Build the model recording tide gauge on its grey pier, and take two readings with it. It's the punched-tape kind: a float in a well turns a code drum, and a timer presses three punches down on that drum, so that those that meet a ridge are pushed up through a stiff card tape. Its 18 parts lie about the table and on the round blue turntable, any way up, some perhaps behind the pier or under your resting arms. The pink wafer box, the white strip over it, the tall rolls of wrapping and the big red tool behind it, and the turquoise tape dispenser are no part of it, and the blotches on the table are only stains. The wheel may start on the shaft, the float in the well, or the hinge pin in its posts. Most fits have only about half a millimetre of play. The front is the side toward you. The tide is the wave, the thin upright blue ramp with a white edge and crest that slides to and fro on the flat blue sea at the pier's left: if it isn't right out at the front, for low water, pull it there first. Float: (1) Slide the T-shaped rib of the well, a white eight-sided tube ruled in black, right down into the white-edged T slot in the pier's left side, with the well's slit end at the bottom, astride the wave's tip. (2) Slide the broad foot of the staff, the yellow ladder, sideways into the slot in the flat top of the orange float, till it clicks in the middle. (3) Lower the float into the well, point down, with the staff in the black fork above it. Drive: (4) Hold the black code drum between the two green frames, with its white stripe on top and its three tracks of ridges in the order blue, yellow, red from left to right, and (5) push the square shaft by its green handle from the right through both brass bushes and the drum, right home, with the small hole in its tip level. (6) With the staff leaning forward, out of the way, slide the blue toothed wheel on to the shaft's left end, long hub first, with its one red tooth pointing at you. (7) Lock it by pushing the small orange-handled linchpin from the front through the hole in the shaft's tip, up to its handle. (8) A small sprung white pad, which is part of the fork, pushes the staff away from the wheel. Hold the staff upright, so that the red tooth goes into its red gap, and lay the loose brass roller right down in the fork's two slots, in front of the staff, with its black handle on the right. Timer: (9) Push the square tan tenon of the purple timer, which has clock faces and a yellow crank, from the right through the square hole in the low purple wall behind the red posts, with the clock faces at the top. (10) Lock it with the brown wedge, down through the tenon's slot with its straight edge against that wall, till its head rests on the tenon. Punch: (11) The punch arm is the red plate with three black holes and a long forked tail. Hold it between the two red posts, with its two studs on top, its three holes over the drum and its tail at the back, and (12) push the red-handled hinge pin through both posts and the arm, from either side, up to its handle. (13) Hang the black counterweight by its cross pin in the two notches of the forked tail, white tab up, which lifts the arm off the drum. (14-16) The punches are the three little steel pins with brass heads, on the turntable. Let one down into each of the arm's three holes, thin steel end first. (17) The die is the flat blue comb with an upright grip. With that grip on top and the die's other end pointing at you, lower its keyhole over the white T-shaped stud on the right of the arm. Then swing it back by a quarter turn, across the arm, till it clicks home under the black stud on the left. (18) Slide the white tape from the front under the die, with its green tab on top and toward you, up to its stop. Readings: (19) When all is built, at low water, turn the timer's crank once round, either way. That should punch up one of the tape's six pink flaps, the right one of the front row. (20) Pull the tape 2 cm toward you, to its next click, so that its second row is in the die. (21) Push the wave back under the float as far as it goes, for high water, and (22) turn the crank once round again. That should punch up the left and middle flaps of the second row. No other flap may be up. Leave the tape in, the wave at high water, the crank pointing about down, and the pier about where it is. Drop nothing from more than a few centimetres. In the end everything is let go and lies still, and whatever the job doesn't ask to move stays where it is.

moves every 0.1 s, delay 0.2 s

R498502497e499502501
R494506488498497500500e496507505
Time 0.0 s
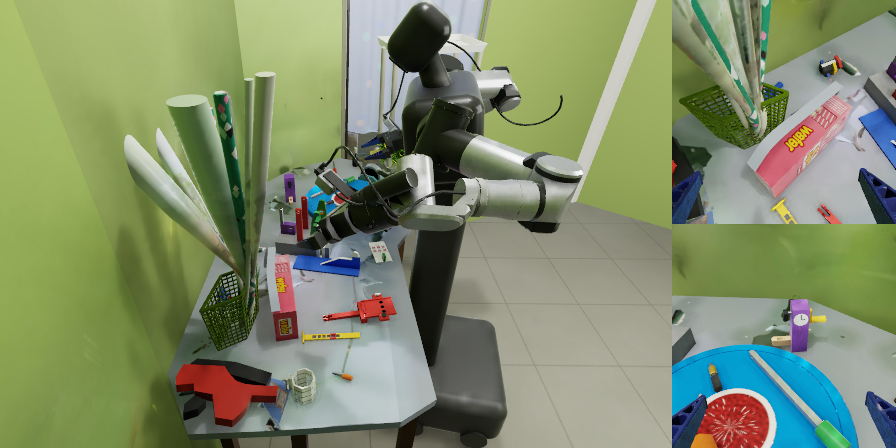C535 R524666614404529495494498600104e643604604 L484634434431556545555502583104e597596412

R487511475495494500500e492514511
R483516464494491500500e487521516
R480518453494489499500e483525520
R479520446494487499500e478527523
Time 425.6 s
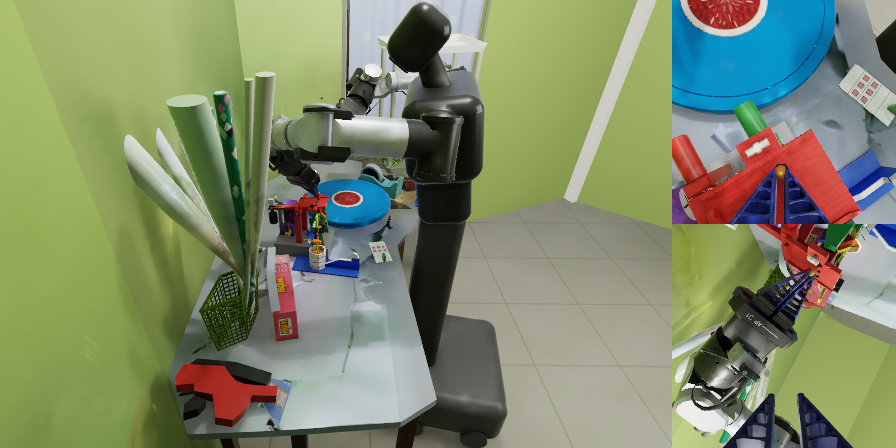C535 R500634572457544421585550481017e593605644 L484672540545581537576487436007e489589466

L501503498
L500502499
L500502499
L500502499
L500502498
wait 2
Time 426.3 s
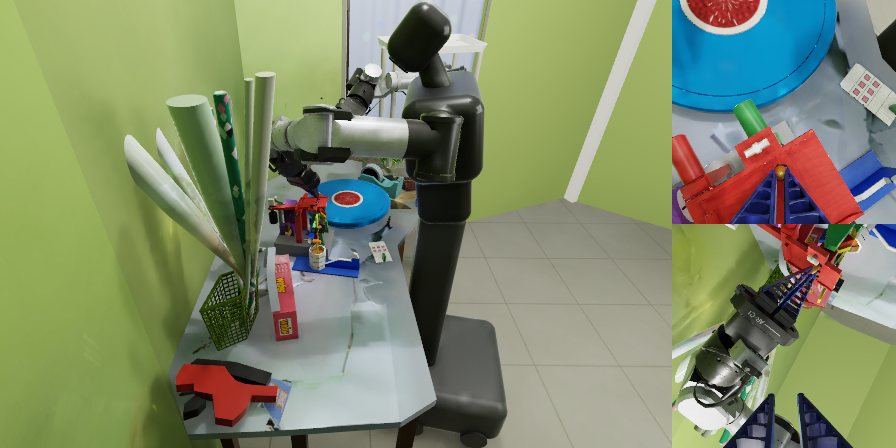C535 R500634572457544421585550481017e593605644 L484673539545581537576487436007e489589466

hold
hold
R500500500500499501513 L500500500500500500518
R500500500500499501513 L500500500500500500518
R499500499500500500506 L500500500500500500513
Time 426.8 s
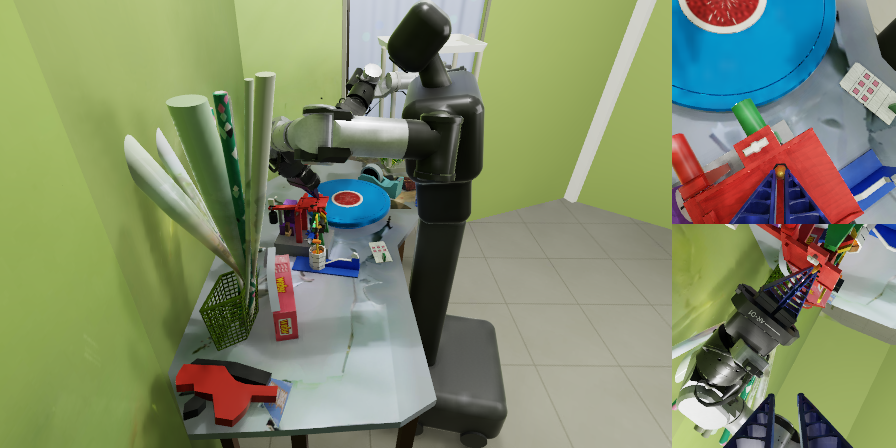C535 R500634572457544421585550481023e593605644 L484673539545581537576487436011e489589466

hold
hold
hold
hold
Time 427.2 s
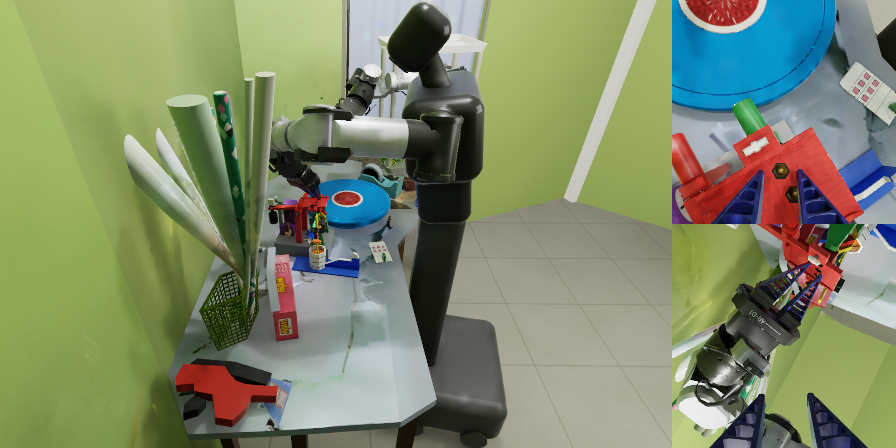C535 R500634572457543421585550481029e593605644 L484673539545582536576487436024e489589466

L499494499
L497489497
L495485497
L496486499
L500488497502495499500
L504488495503490498500
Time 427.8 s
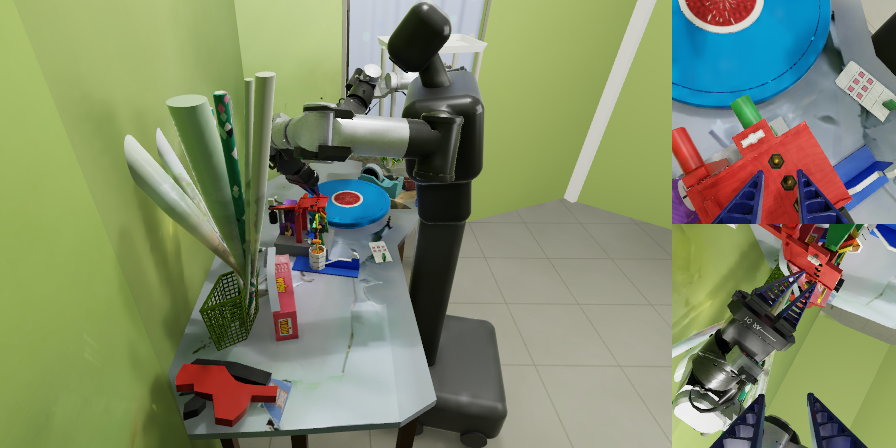C535 R500634572457543421585550481029e593605644 L483668537545581537576487437024e489587463

L505493496502494498500
L508496497503492497500
L510497496504485496500
L513498493505484495500
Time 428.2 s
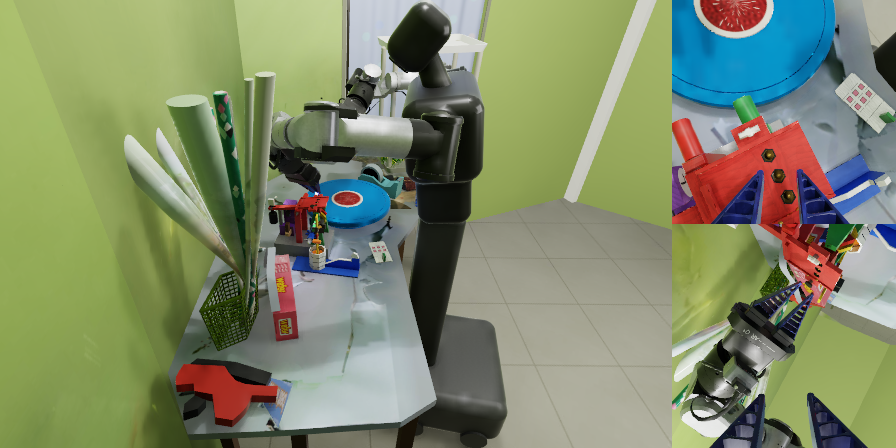C535 R500634572457543421585550481029e593605644 L484666536542579545583487445024e491585456

L515498493505485494500
L510499495503491496500
L510499496503492496500
L510498495505487494500
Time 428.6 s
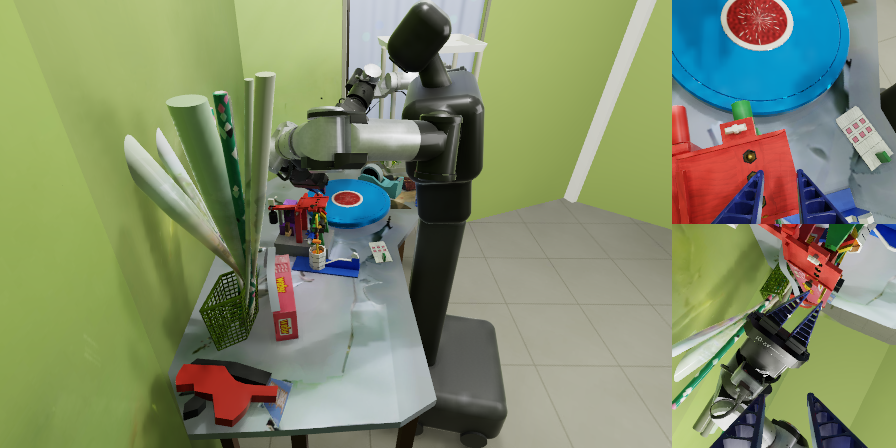C535 R500634572457543421585550481029e593605644 L488665533537573557591484462024e494584444

L508499494503491495500
L510499494503491495500
L510498495505487494500
L509500494504491495500
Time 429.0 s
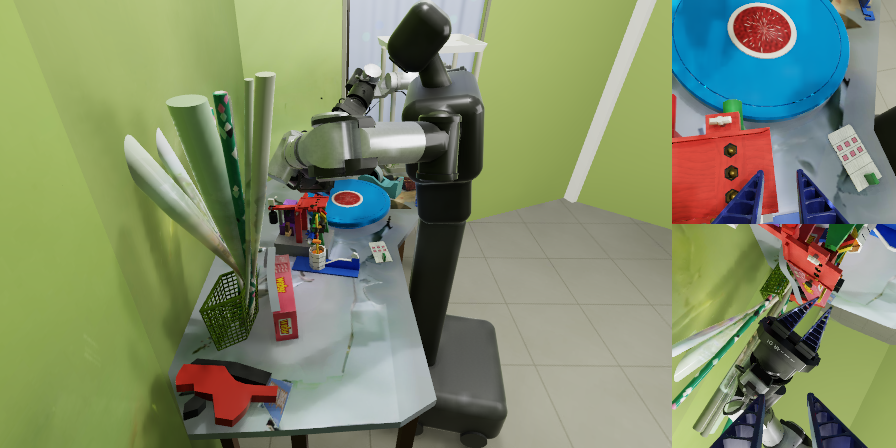C535 R500634572457543421585550481029e593605644 L491665532532568566595480475024e498584436

L509499494504491494500
L509497493506487493500
L507498495504492495500
L507498495504492494500
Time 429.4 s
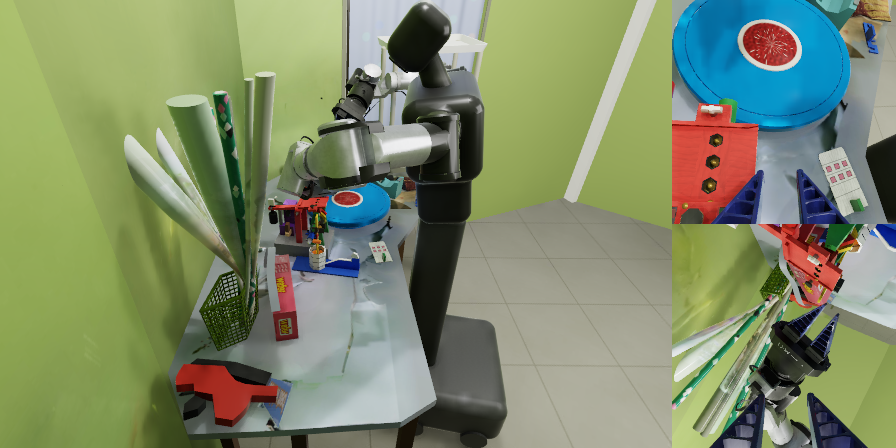C535 R500634572457543421585550481029e593605644 L494664529525560576596473490024e503585428

L506496493506488492500
L508499488507487490500
L506498489508487490500
L503498488508487490500
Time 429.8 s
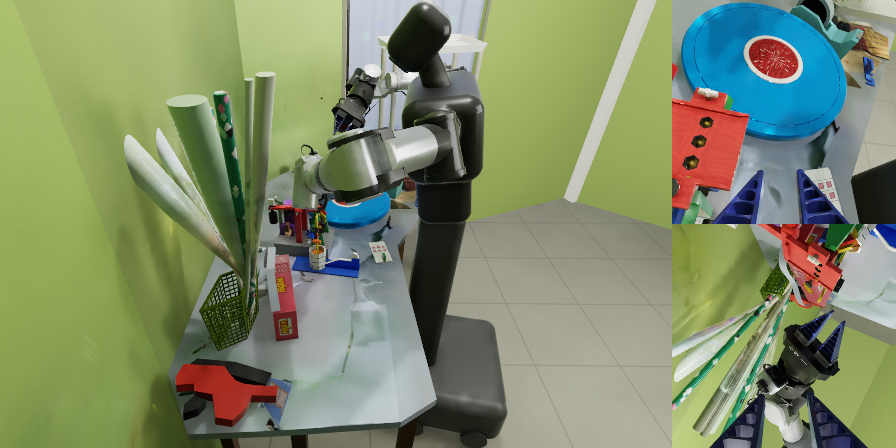C535 R500634572457543421585550481029e593605644 L497664525520551584593463501024e509588420

L502497487508487490500
L498497487508489490500
L496498486507491490500
L493499488505492493500
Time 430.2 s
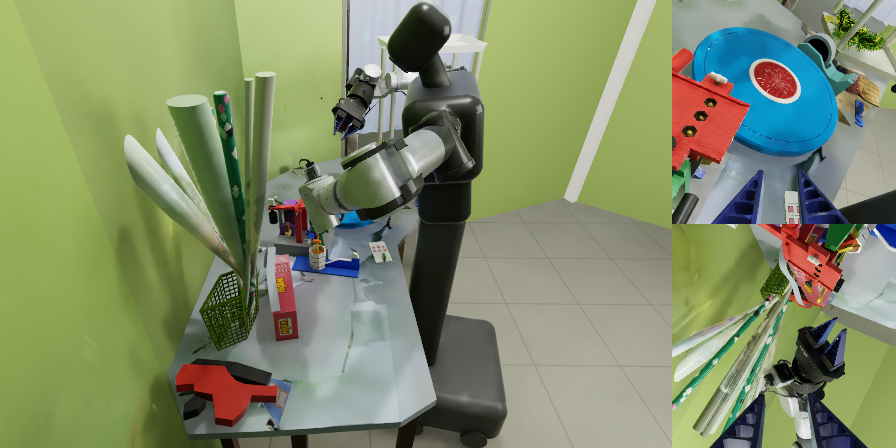C535 R500634572457543421585550481029e593605644 L498662521511538592585449511024e517591414

L491499489504494495500
L490498490504495495500
L487499489504495495500
L488499489504495495500
